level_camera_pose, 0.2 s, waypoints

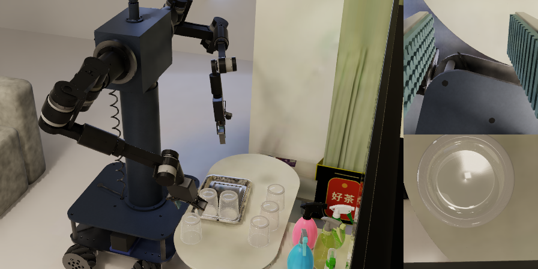R -42 1276 1607, 17 91 37, 90 1 -44, 82. L 93 1274 2112, 12 99 -1, -5 0 -100, 40. Base. Camera 1408, 0 51 86, 100 0 0
R490819652517591537590501456082 L523818778512599499495500400040 B500500500

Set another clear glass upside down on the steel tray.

R490825652518591537590500456084
